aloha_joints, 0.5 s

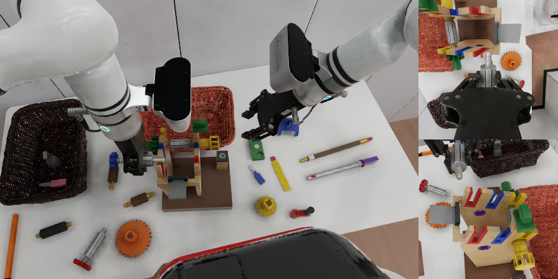R joints 49 89 -80 -92 -105 -106 151, 373 -101 297, 15 51 -85, 96 -27 1, 41. L joints -90 -68 136 78 76 94 -143, 339 118 301, 1 1 -100, -98 19 -1, 24. Camera 112 38 792, 44 -10 -89, -21 -98 0
[-1.563, -1.185, 2.378, 1.358, 1.327, 1.632, -2.490, 0.40, 0.861, 1.551, -1.396, -1.601, -1.829, -1.843, 2.628, 0.69]

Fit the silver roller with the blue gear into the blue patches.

[-1.670, -1.418, 2.429, 0.995, 1.387, 1.603, -2.370, 0.00, 0.861, 1.551, -1.396, -1.601, -1.829, -1.843, 2.628, 0.68]
